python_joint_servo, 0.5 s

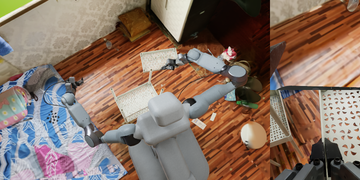R joints 84 15 -139 106 66 2 -48, 409 -214 467, 19 75 -63, 97 -25 0, 3. L joints 39 -45 -31 -70 -15 35 46, 661 456 378, 75 -30 -59, -37 -93 -1, 101. Camera -99 204 2017, 27 -10 -96, -39 -92 -2
right.servo_j([1.472, 0.264, -2.432, 1.849, 1.146, 0.029, -0.836])
right.gripper.move(0.003)
left.servo_j([0.688, -0.783, -0.534, -1.219, -0.259, 0.611, 0.812])
left.gripper.move(0.101)

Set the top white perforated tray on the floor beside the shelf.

right.servo_j([1.243, 0.210, -2.400, 1.835, 1.075, 0.128, -0.666])
right.gripper.move(0.000)
